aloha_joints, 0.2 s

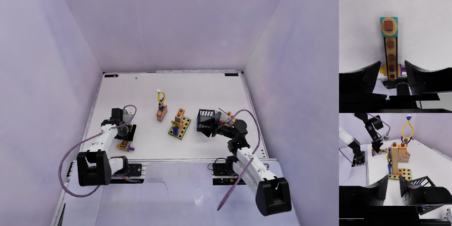R joints 9 42 10 33 -59 1, 198 -127 177, 37 93 -1, 93 -37 -2, 35. L joints 3 66 36 -45 4 14, 183 312 39, 25 -6 -97, -20 -98 1, 72. Camera -178 27 953, 51 1 -86, 0 -100 -2
[0.046, 1.160, 0.623, -0.783, 0.075, 0.238, 0.88, 0.157, 0.733, 0.169, 0.570, -1.034, 0.021, 0.42]

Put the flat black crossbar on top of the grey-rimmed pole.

[0.046, 1.160, 0.623, -0.783, 0.075, 0.238, 0.39, 0.157, 0.733, 0.169, 0.570, -1.034, 0.021, 0.43]
